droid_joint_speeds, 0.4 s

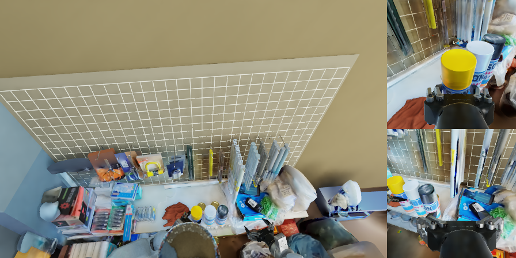R joints -110 77 72 137 17 -32 -39, 306 -323 198, 79 23 -56, 29 -96 1, 104. L joints 30 -43 44 -119 -50 25 -27, 403 -36 103, 59 -57 -57, -72 -69 -7, 66. Camera -55 -17 1283, 70 -3 -71, -8 -100 -3

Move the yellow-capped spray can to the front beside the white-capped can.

[0.00, 0.00, 0.00, 0.00, 0.00, 0.00, 0.00, 0.00, -0.03, -0.01, 0.07, 0.07, 0.01, -0.07, 0.00, 0.76]
